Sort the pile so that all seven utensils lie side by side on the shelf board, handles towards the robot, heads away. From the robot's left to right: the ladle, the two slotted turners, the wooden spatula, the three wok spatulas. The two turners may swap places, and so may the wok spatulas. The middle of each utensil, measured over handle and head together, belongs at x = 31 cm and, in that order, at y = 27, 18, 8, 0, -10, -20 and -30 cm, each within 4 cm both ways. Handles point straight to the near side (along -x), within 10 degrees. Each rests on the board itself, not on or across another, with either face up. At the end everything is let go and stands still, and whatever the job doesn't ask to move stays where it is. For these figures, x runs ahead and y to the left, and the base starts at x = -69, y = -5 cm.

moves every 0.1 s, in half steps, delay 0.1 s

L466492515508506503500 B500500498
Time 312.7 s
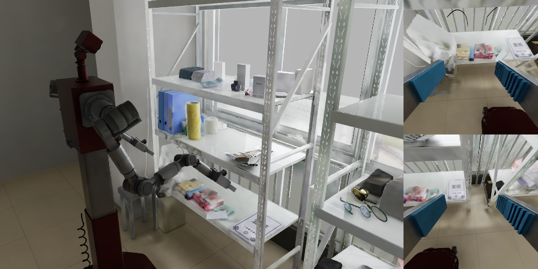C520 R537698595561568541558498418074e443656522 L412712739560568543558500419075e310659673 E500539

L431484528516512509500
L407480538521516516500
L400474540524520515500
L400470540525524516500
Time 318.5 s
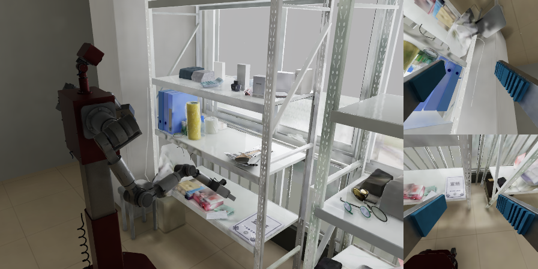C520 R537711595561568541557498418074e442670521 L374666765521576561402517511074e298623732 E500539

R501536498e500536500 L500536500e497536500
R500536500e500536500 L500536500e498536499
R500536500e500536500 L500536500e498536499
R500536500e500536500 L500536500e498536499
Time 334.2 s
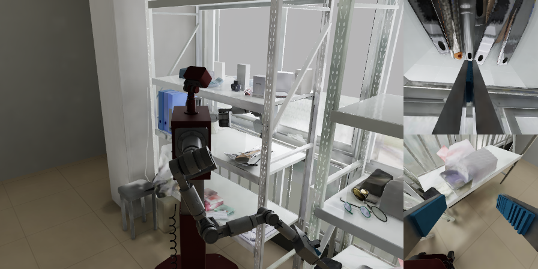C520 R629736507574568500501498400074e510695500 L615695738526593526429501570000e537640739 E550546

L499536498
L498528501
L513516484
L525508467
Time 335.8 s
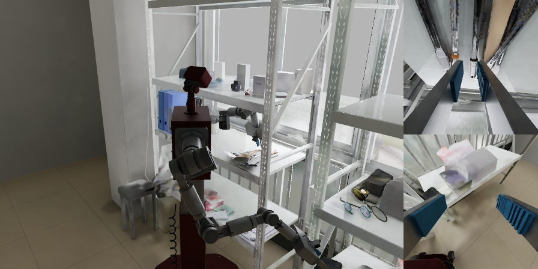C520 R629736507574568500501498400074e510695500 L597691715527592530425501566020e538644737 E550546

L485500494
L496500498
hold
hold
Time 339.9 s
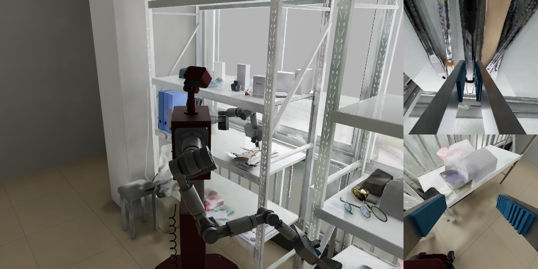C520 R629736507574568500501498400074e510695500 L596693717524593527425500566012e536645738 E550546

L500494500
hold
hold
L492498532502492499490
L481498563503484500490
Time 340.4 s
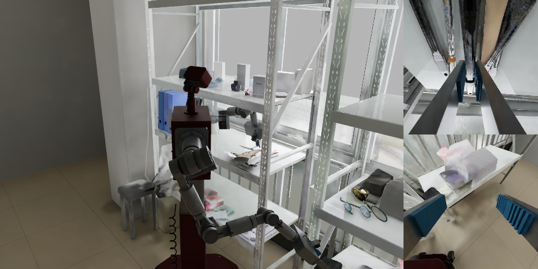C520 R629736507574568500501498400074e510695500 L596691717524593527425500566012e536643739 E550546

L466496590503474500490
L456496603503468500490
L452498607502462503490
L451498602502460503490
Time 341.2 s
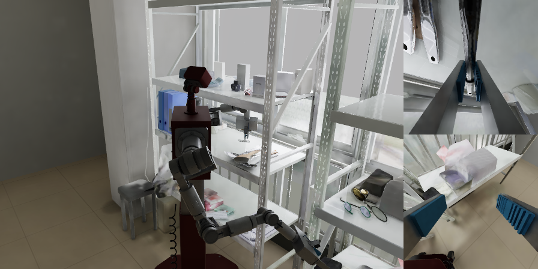C520 R629736507574568500501498400074e509695500 L578690756504592538402496520012e522642751 E550546

L460500569504446502490
L464500561504444502490
L466500547503440500490
L466500537504438499490
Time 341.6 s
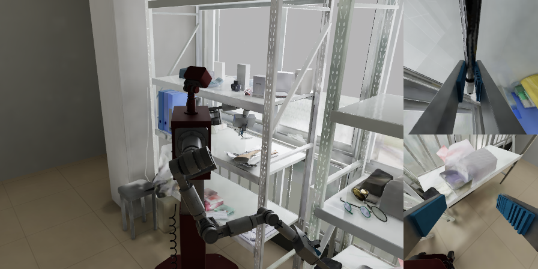C520 R629736507574568500501498400074e509695500 L570690771487591538403495478012e521641751 E550546

L467500526504438499490
L467498516503438500490
L467498506503436500490
L468500498503436500490
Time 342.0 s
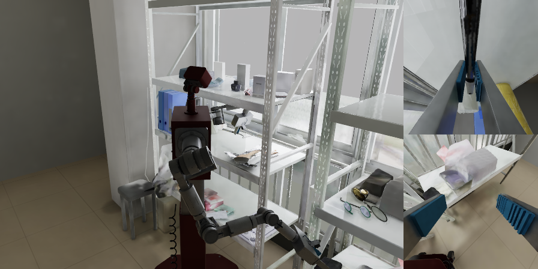C520 R629736507574568500501498400074e509695500 L562690776470590530424496435012e525640749 E550546

L467500490503438500490
L466498486504438499490
L468500482503436498490
L470500481502436499490
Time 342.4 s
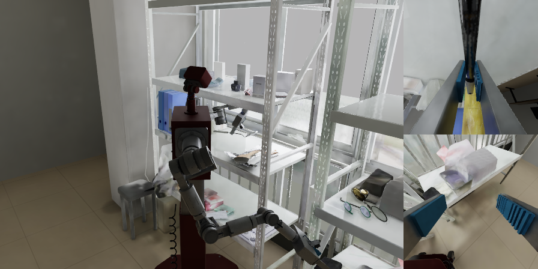C520 R629736507574568500501498400074e509695500 L555690774459590516463499407012e528639748 E550546

L471502479502438499490
L471502479500436497490
L471504477500436497490
L471506477500436497490
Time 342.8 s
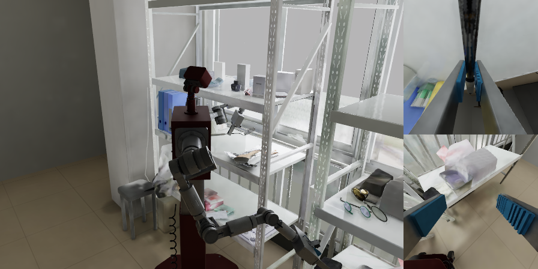C520 R629736507574568500501498400074e509695500 L550690769458591496511501401012e526639749 E550546

L474510477497438500490
L474514477495438504490
L480540480495450504490
L484566487497464502490e465524510
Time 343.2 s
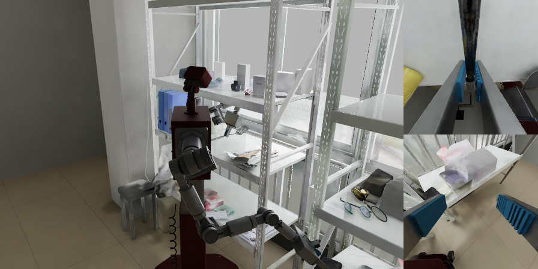C520 R629736507574568500501498400074e509695500 L544693764463590476554500416012e520642752 E550546

L491566492497482502490
L495558497498494501490
L499532498
L500510500
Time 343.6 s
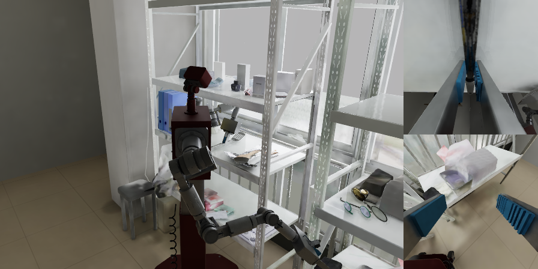C520 R629736507574568500501498400074e510695500 L542705763466589470565500424012e516646753 E550546

L500500500
hold
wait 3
L500500500500500500519
L500500500500500500519
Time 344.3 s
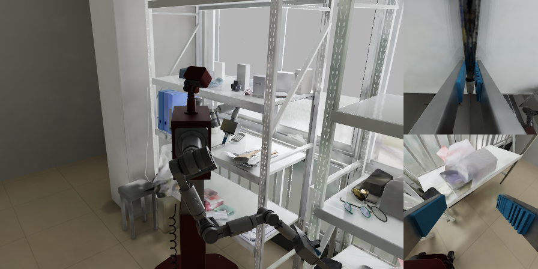C520 R629736507574568500501498400074e510695500 L542706763466589470565500424017e515646753 E550546

L500500500500500500508
hold
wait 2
L508476494498512494500
L516450488494526489500
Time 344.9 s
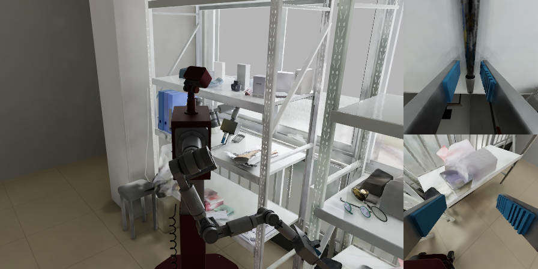C520 R629736507574568500501498400074e510695500 L542705763466589471563499423030e516646753 E550546

L528454483487544480500
L536466482483558472500
L542486482483562468500
L545502483481562466500
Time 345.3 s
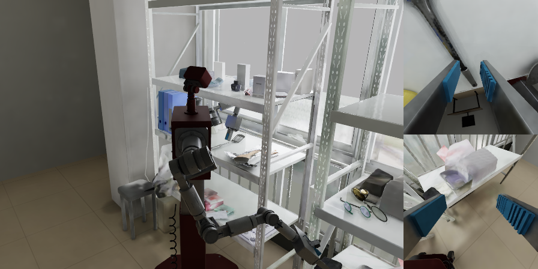C520 R629736507574568500501498400074e510695500 L548697759471592473531482407030e517644753 E550546

L550508483483560465500
L552508485484558464500
L555506485490556462500
L556504484495556458500
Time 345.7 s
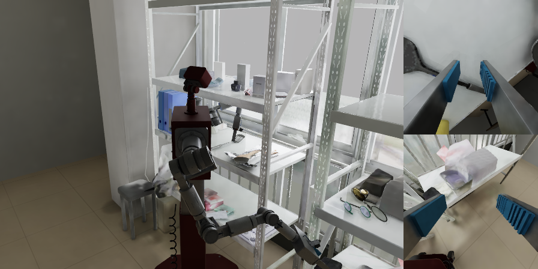C520 R629736507574568500501498400074e510695500 L559698756484595473480470407030e516644753 E550546

L554502481501558459500
L551500480506556459500
L547498476516558462500
L542498472524558466500
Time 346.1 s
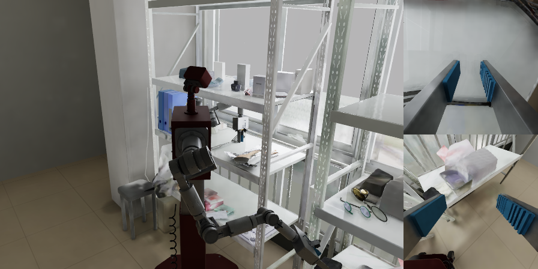C520 R629736507574568500501498400074e510695500 L571698752502598478435485426030e513647754 E550546

L535496467532556473500
L528492465537556476500
L525490457540556484505
L520492454543554489505
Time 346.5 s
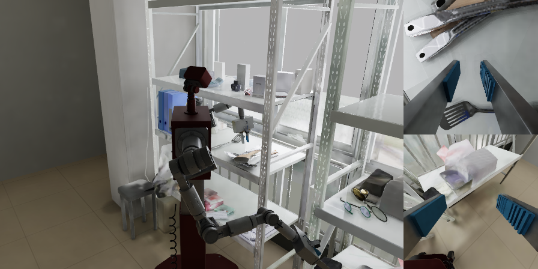C520 R629736507574568500501498400074e510695500 L578696744517598498410515460031e510649754 E550546

L516490446543556497500
L514490446543556500500
L513490439538558506500
L509490434534558511500
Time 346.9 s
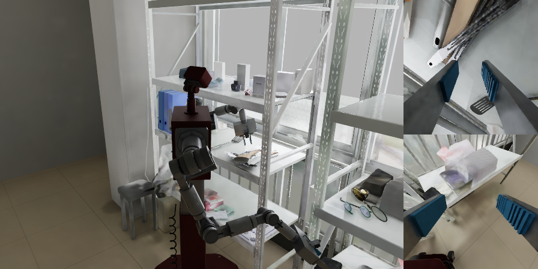C520 R629736507574568500502498400074e510695500 L581694733523595520403522507034e517650750 E550546

L510490431528558513500
L510492431526558517500
L512494447521548514500
L513496462516538510500
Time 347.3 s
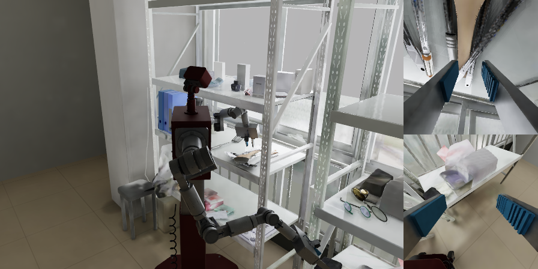C520 R629736507574568500502498400074e510695500 L583692719524592530413506550034e529649743 E550546

L508498481508520504500
L502500493
hold
hold
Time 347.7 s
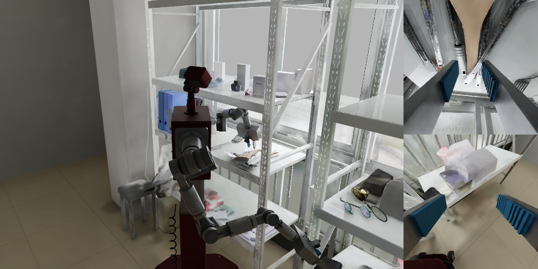C520 R629736507574568500501498400074e510695500 L584692715526591531421501561034e533648740 E550546

hold
L500508500497498502500
L500518500495496504500
L498530501495496504500
L497538500497496505500
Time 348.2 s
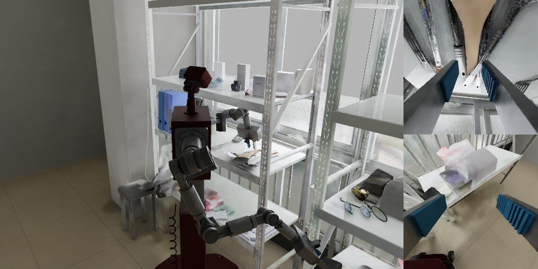C520 R629736507574568500501498400074e510695500 L584694715524592530420501560034e533649740 E550546

L498536501
L500532500
L500524500
L500516500
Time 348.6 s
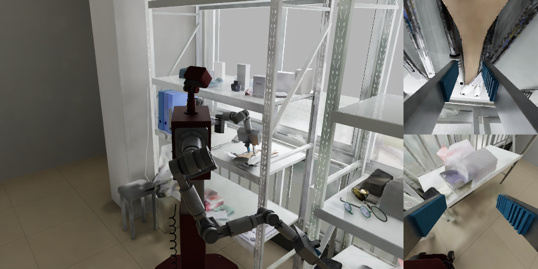C520 R629736507574568500501498400074e510695500 L584701715522593529419500558034e531651740 E550546

L500508500
hold
hold
hold
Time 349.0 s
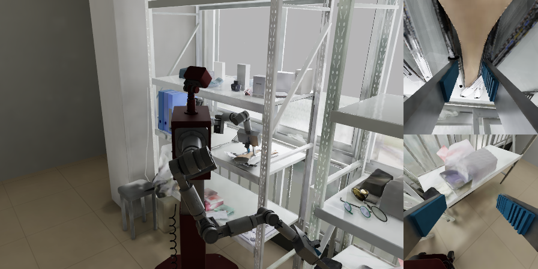C520 R629736507574568500501498400074e510695500 L584702715521593529419500558034e531652740 E550546

L499502498497500500500
L497504500
L498506501
L500506500
L500506500
